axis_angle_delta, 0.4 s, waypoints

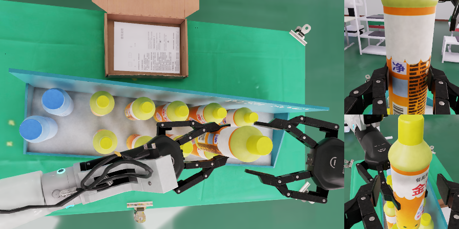R 419 -68 470, 23 92 -33, 97 -24 0, 72. L 428 -49 411, 22 -98 0, -98 -22 0, 45. Camera 464 180 889, 2 -26 -96, -3 -96 26

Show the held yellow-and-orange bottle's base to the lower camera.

right position: -0.4 -4.5 -0.1; rotation: -0.98 0.18 -0.01 4.6; gripper: 7.2
left position: 0.0 0.0 0.0; rotation: -0.87 -0.15 0.48 0.1; gripper: 3.2
